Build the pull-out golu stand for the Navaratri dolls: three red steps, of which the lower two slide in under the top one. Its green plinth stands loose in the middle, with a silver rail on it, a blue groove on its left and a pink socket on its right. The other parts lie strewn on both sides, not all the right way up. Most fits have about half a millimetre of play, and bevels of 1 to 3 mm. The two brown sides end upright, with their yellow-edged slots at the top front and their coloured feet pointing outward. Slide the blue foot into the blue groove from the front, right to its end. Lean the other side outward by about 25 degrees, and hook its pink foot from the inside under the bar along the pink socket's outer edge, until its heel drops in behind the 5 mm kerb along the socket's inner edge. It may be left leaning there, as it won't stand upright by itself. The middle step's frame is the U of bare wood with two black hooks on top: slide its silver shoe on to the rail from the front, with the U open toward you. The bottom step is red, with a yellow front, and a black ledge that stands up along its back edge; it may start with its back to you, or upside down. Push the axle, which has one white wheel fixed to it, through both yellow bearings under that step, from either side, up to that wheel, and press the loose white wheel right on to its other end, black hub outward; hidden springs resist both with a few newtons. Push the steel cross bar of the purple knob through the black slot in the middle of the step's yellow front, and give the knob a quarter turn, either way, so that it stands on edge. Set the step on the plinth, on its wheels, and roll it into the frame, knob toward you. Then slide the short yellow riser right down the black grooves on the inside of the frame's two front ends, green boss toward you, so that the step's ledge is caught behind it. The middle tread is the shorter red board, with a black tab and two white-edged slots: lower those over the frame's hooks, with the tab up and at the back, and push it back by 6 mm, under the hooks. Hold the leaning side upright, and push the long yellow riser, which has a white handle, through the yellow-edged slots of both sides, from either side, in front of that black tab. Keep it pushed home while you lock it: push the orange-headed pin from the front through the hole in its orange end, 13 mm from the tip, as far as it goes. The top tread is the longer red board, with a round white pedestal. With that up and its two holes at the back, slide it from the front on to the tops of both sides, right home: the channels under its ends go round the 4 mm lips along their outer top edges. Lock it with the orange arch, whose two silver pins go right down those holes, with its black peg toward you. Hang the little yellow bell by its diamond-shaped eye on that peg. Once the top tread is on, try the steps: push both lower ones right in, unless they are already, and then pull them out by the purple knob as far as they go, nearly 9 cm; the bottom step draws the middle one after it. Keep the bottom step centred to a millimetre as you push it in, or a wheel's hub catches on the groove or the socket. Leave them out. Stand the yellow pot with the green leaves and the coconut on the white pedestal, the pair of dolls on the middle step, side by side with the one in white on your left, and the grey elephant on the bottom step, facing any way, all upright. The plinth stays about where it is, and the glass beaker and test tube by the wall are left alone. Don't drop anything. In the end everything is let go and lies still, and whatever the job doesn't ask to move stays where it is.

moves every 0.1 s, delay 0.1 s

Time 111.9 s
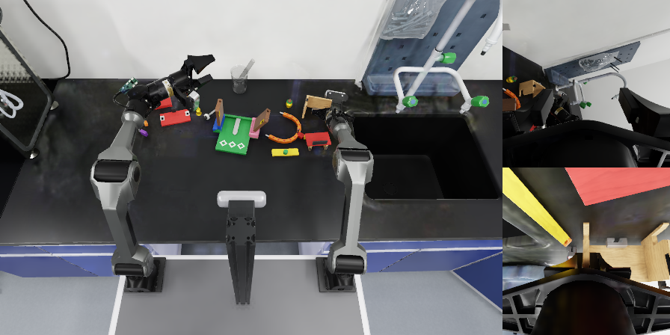C561 R590750455518565573403498526008 L476669430582502558518404478086

R500472501502500499493
R499477502
R499485501
R499491501
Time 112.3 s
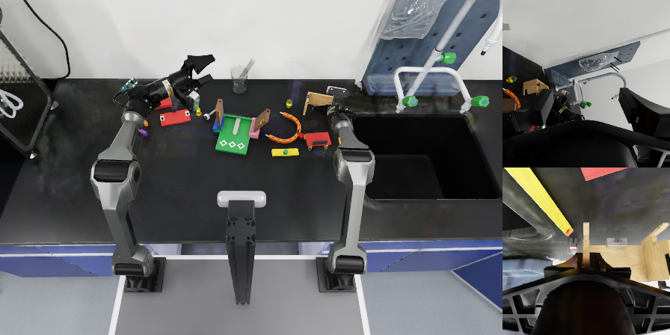C561 R590745455519565574403499526008 L476669430582502558518404478086

R499493501
R499493501
R499492501
R499493501
R499494501
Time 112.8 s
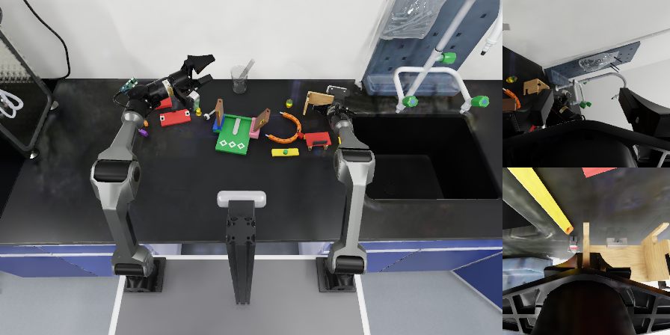C561 R590744455519564574403499526008 L476669430582502558518404478086

R499497501
hold
hold
hold
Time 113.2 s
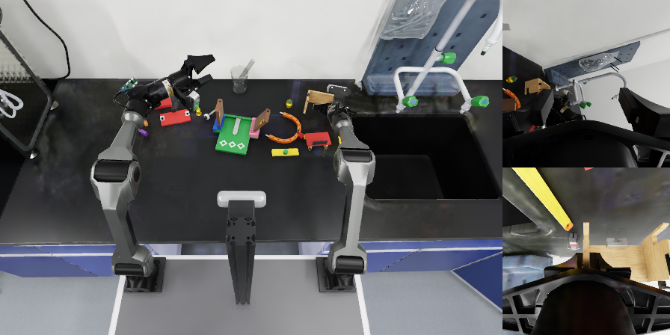C561 R590743456519564575403498526008 L476669430582502558518404478086

hold
R490498497499499500493
R481496494498498501493
R468488489497498501493
R459483484497499502493
R452478477496500504493
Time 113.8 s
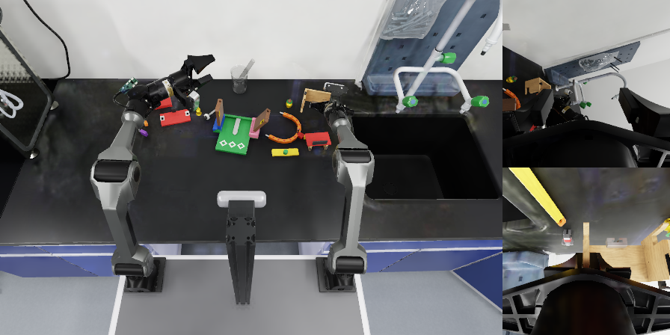C561 R582737454517565574403498524008 L476669430582502558518404478086

R450475473496502504493
R455479472496502504493
R463484473497503503493
R470490475497503503493
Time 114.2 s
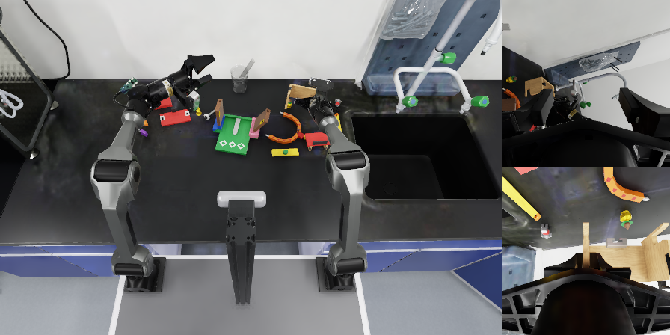C561 R567727448515566574403494524008 L476669430582502558518404478086

R473493474496504502493
R473494473496504502493
R472495472496504501493
R472496472496504500493
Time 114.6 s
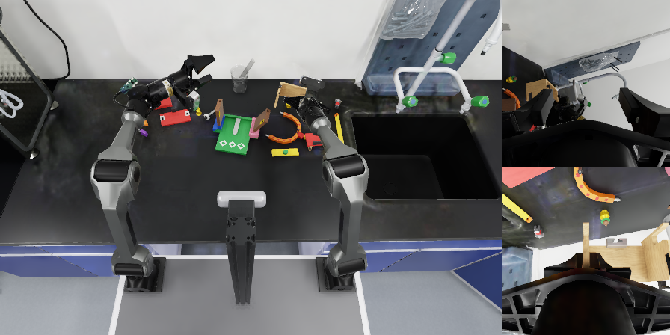C561 R554718439514566574404489527008 L476669430582502558518404478086

R472499471496504500493
R473500471496504499493
R473503471497503498493
R473505471497503497493
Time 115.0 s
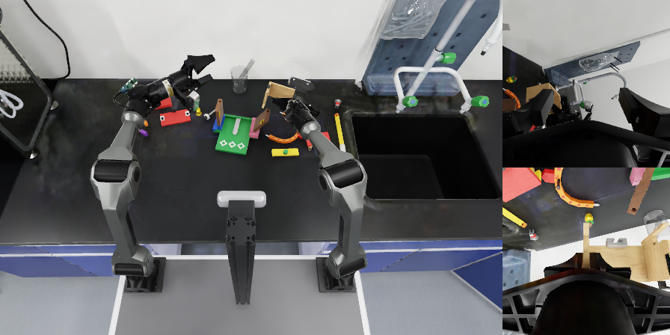C561 R542712431513566574405486530008 L476669430582502558518404478086

R474507472497503496493
R473512474497503495493
R473515475498502494493
R473518476498502493493
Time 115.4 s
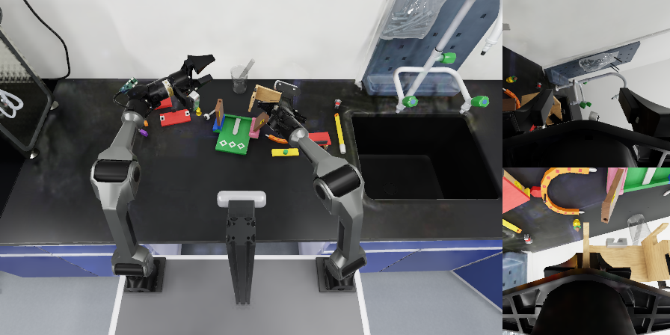C561 R529709423512566575406484529008 L476669430582502558518404478086

R472523480498501491493
R472527483499500490493
R473531487499500489493
R485529493499501489493
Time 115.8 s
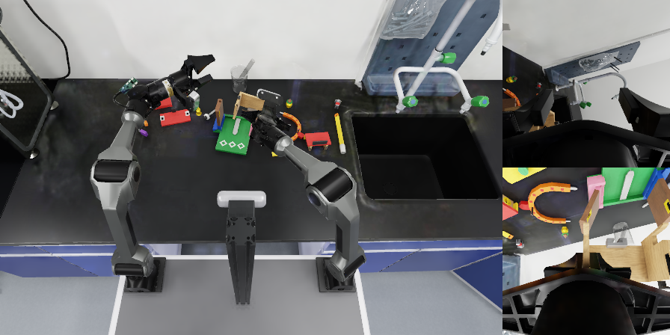C561 R516712416511564576405485526008 L476669430582502558518404478086

R488533496499501489493
R488536498499500488493
R483540497500499488493
R491532498499500488493
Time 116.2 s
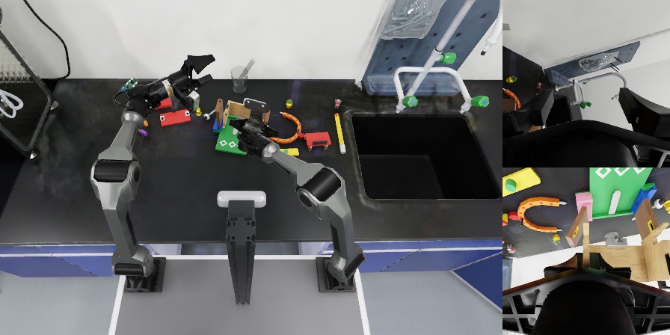C561 R507719414510564576403488523008 L476669430582502558518404478086

R492535500499500489493
R492538502500500490493
R492541503500499490493
R497533503500500491493
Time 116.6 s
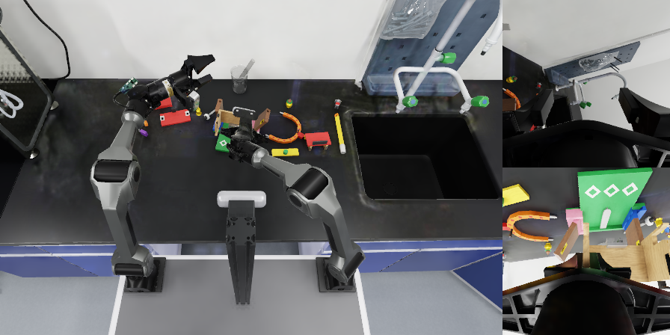C561 R500728413509564576402491519008 L476669430582502558518404478086

R503531504499501491493
R508529505500503491493
R511527505500503491493
R512527505500503491493
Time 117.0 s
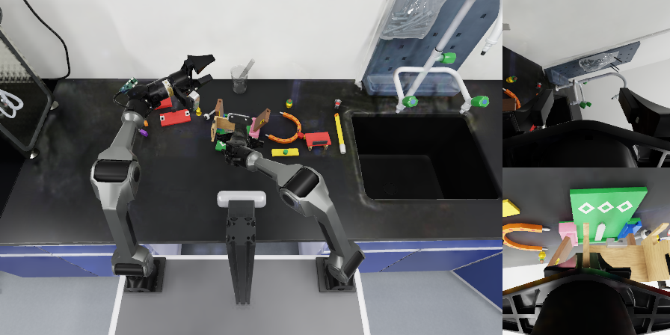C561 R498735414509565575402492518008 L476669430582502558518404478086

R512524504500503491493
R512521504500503491493
R513518504500503491493
R514517504501503492493
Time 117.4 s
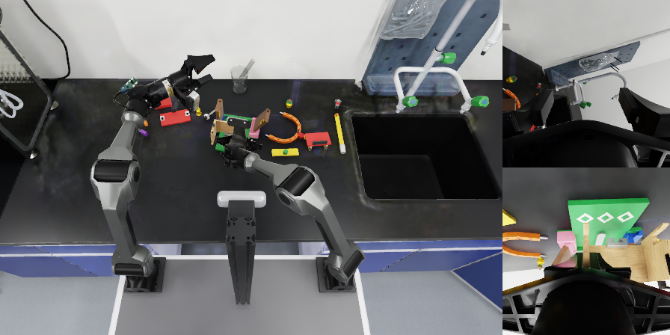C561 R497740414509566575402493518008 L476669430582502558518404478086

R515517504501503492493
R515518504501503492493
R517519503501503491493
R518516503501504491493
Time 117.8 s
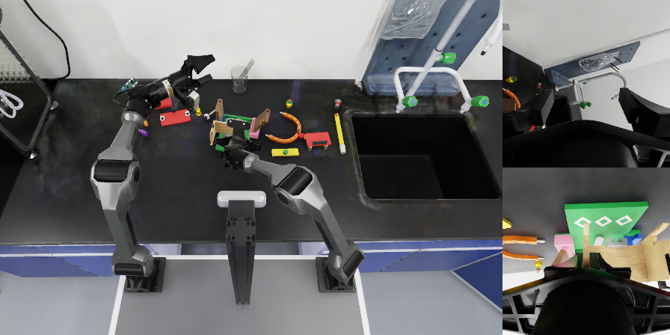C561 R496742415508566575402492517008 L476669430582502558518404478086

R518513502500504491493
R519512501500504491493
R519511502500504491493
R518511501500504491493
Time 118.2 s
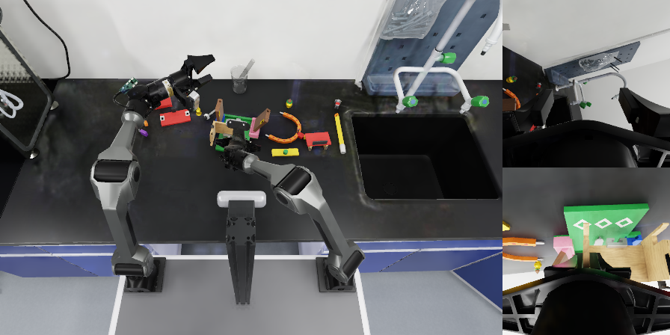C561 R496743415508565575402492517008 L476669430582502558518404478086

R519511501500504491493
R518509501500504492493
R514506501500503494493
R510503500500502496493
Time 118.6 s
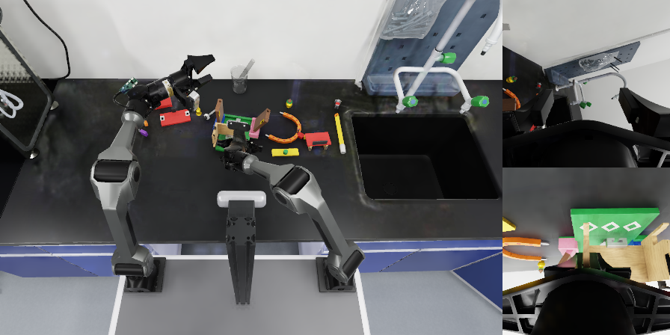C561 R499745416513565575402497519008 L476669430582502558518404478086

R506502499
R503501499
hold
hold
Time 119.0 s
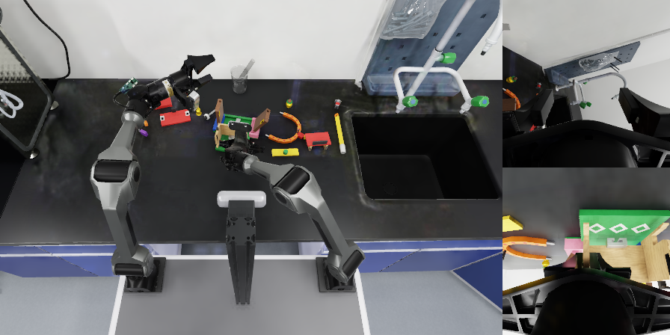C561 R501745416515565575402499520008 L476669430582502558518404478086

hold
R501503501
R503506501
R503508502
R501509503
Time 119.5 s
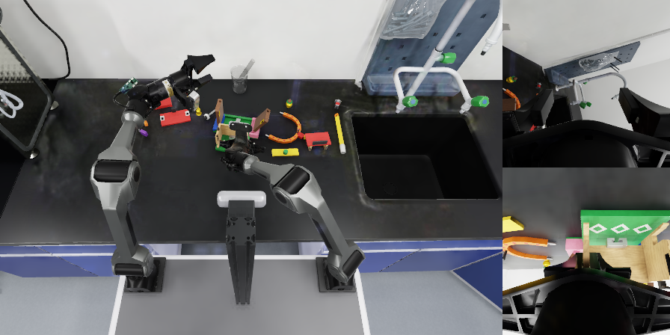C561 R502746416516564575402500521008 L476669430582502558518404478086

R498507502
R497504501
R496502500
R495502500
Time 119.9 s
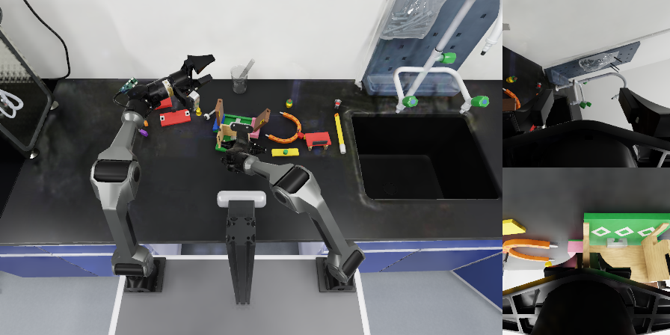C561 R502747416516564575402500521008 L476669430582502558518404478086

R495501503
R495500507500499502493
R496499510
R497499511
R497499508
R496499508
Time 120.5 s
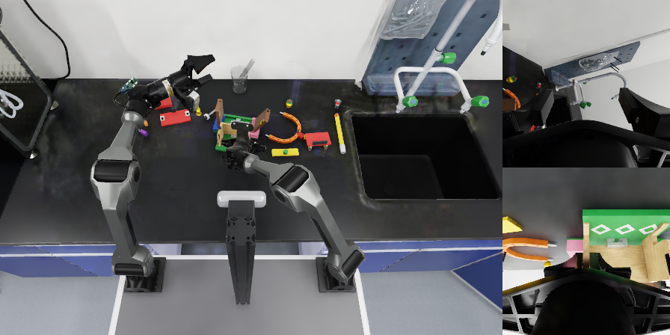C561 R502747418516564575402500521008 L476669430582502558518404478086

R497499510
R498499510
R500500511
R501501510500499500493
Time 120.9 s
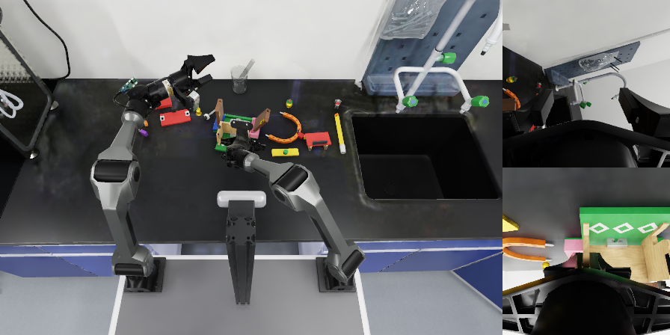C561 R502748420515564575402499521008 L476669430582502558518404478086

R501501508
R501501506
R501501504
R501501503
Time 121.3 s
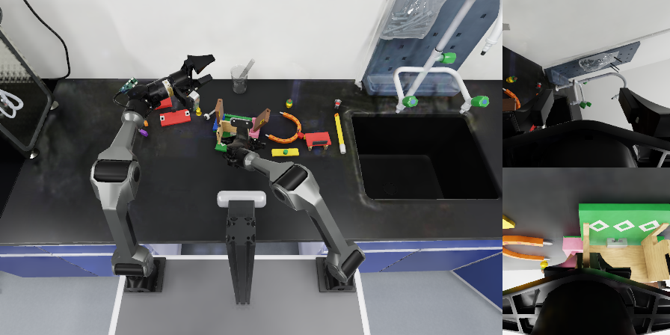C561 R502748421515564575402499520008 L476669430582502558518404478086

R501501503
R501501502
hold
hold
hold
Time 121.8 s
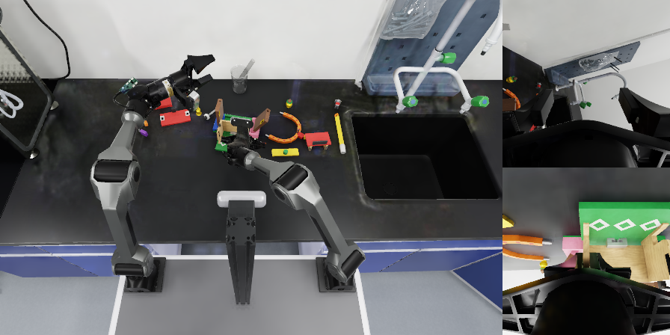C561 R502748422515564575402499520008 L476669430582502558518404478086

hold
R501500505
R501500511
R502499516
R503499519
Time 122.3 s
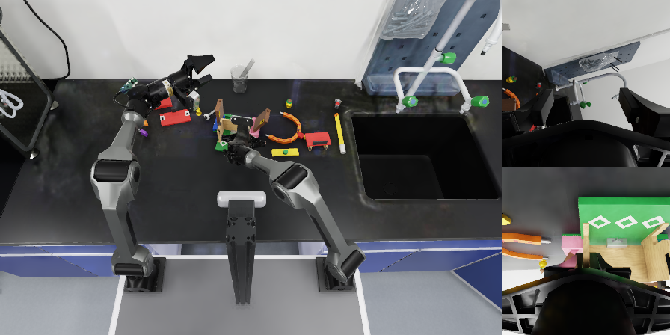C561 R503748425515564575402499520008 L476669430582502558518404478086

R502499517501500500493
R501499514
R500499508501500500519
R499499503500500500519
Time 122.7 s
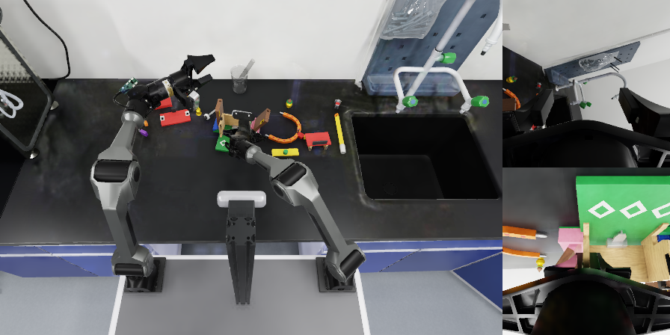C561 R504748430515564576402499520012 L476669430582502558518404478086

R498499500500500500513
R495496499
R493494499
R493494499
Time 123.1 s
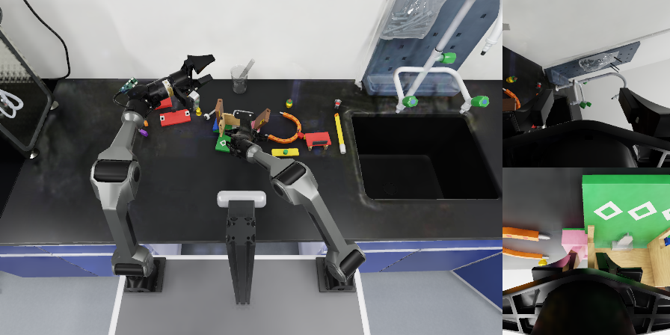C561 R505749431517564575402500522025 L476669430582502558518404478086

R492489492
R491485486
R492481481
R493481478
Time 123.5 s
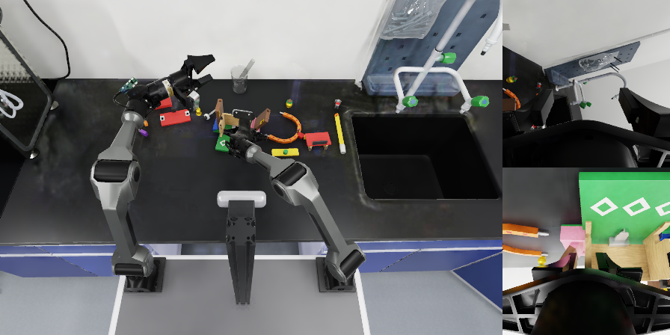C561 R503745428516564575402500520025 L476669430582502558518404478086

R495485478
R498489480
R500494486
R501498492
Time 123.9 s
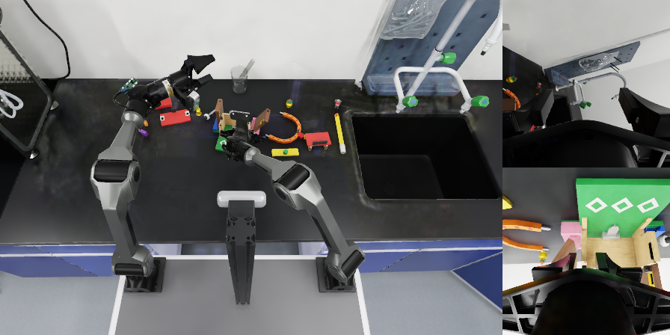C561 R501741423515564576402499520025 L476669430582502558518404478086

R501500496
R501501497
R501501497
R501501498
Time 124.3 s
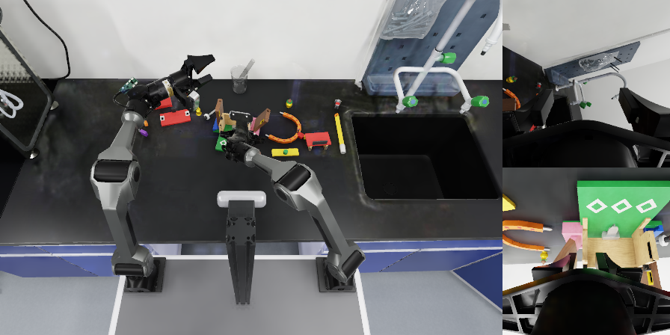C561 R502740422515564575402499521025 L476669430582502558518404478086

hold
hold
hold
hold
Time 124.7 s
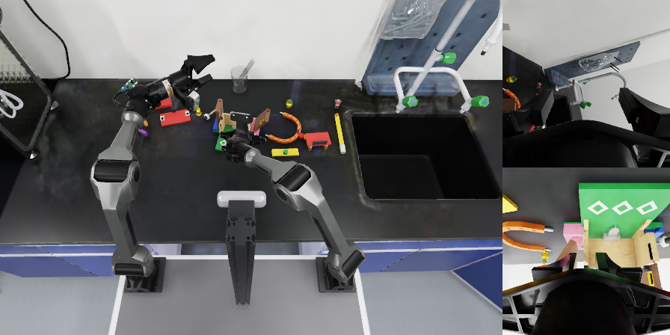C561 R502741422515564575402500521025 L476669430582502558518404478086

R503495495498499499500
R507491489497499498500
R520489489493500497500
R533491491490500496500
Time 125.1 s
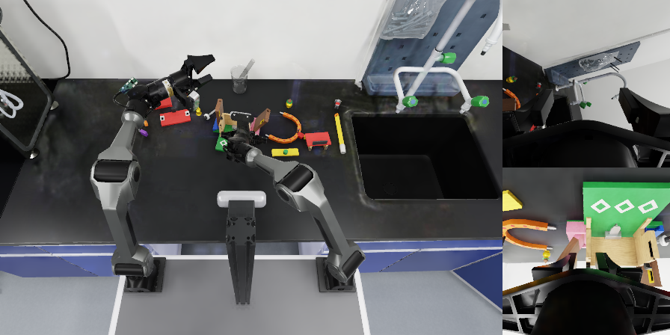C561 R504737419516565574402501520025 L476669430582502558518404478086

R539494494489501495500
R544499498488500496540
R545503500487498497540
R543505500486496498540
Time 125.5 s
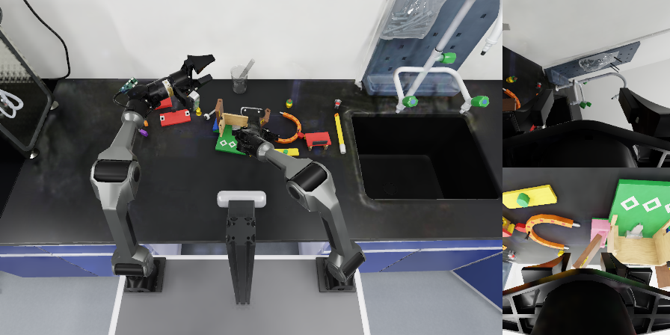C561 R518734417520573566402509520060 L476669430582502558518404478086

R541506501487495500520
R539506501488494501507
R538506501489493502500
R525506502493495503500
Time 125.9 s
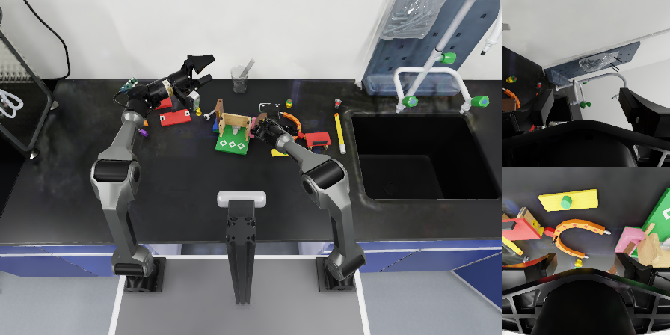C561 R534734416520581555402514515079 L476669430582502558518404478086

R524505502494494504500
R526505502495494506500
R533504502494492506500
R523504504496494506500
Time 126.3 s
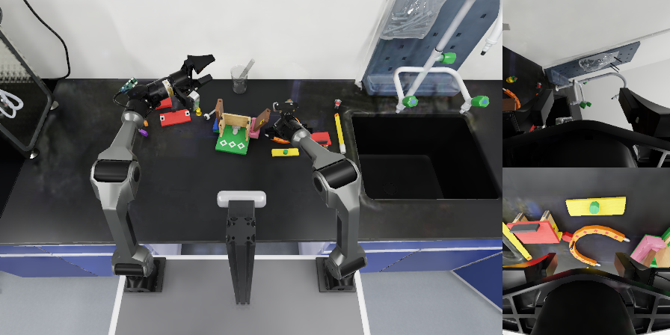C561 R545733415516586548401514509079 L476669430582502558518404478086

R523503504498494507500
R525502504500494508500
R532502504500493509500
R521502506501495508500
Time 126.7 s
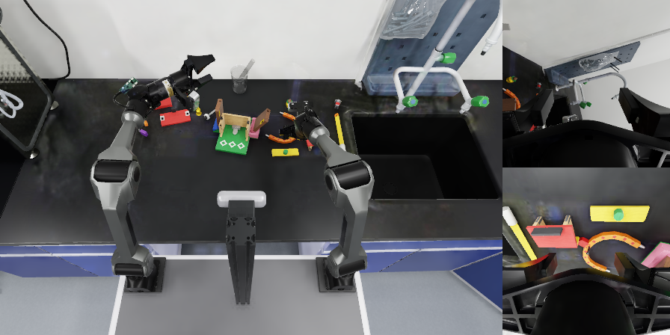C561 R557733413511589545401511502079 L476669430582502558518404478086

R520504506502495508500
R521505505503496508500
R524506505503495508500
R522509508504497508500
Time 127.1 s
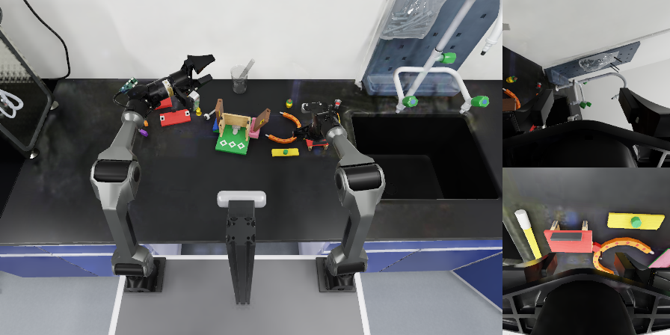C561 R566733411504590542400507496079 L476669430582502558518404478086

R516511511505498507500
R511511512506500507500
R508511513506501506500
R506510513505502506500
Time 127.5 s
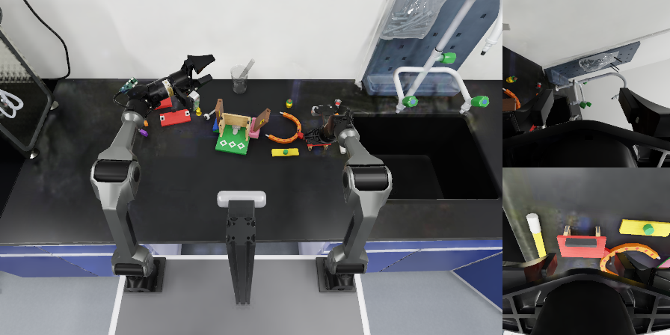C561 R572735410500590543400504492079 L476669430582502558518404478086

R503511514505502506500
R501513514504503505500
R501515514504503505500
R501516513503503505500
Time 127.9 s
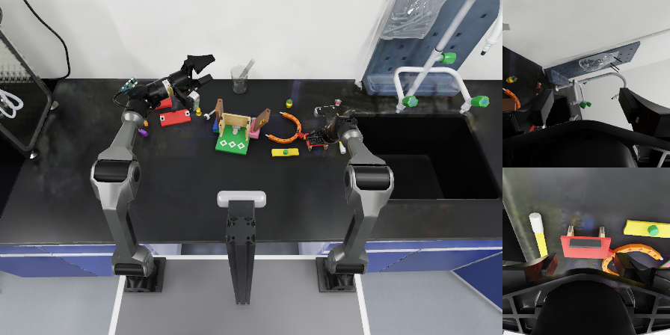C561 R574737410499590544401504491079 L476669430582502558518404478086

R501514513503503505500
R500511513504504505500
R499509512504504505500
R498508512504504505500
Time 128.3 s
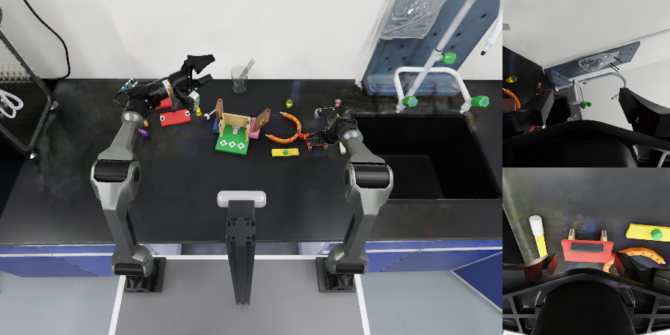C561 R575738411499590543401504490079 L476669430582502558518404478086

R498508512504504506500
R498508512504504506500
R498506510503504504500
R499502507502503503500
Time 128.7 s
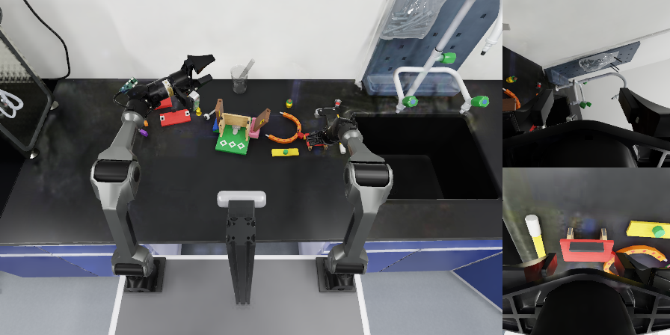C561 R574740413497589545400501492079 L476669430582502558518404478086

R499500504
R499498502
R500498502
R500498501
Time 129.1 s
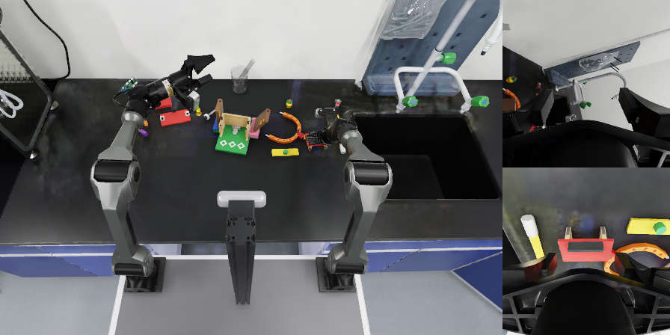C561 R574741413497589546400499493079 L476669430582502558518404478086

R500498501
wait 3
R499504502501499500500
R497509503
R497515504
R497520503
R497521502
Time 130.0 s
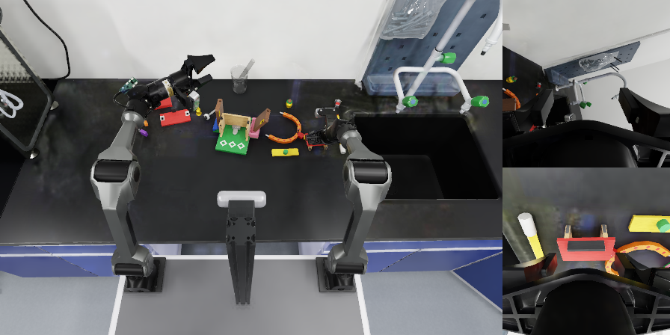C561 R574743415497588547400499494079 L476669430582502558518404478086

R496519501
R496516500
R496513500
R496509499
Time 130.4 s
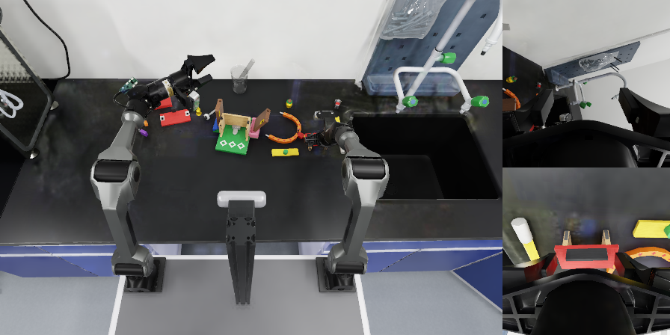C561 R574748416496588547400499495079 L476669430582502558518404478086

R496506498
R498504497
R500503497
R500503497499499499460
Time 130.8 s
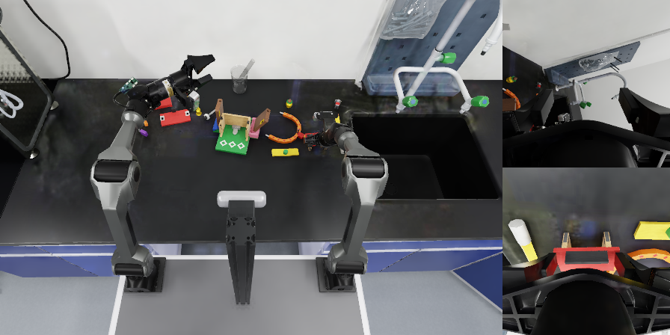C561 R574749417496588547400499494079 L476669430582502558518404478086

R500503497499500499460
R500503497499500499460
R499503497499499499460
R499503497499499499460
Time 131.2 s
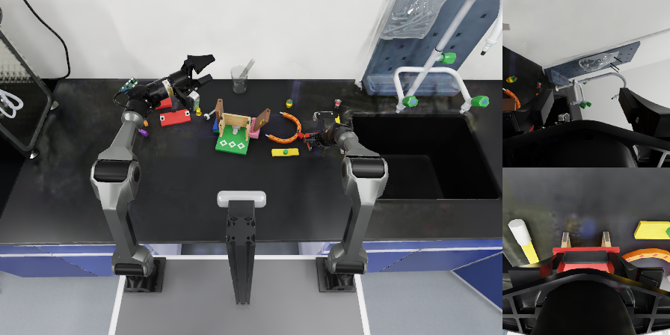C561 R574749417496588547400499495058 L476669430582502558518404478086

R499503496499499499460
R499493497
R499483498
R499480497
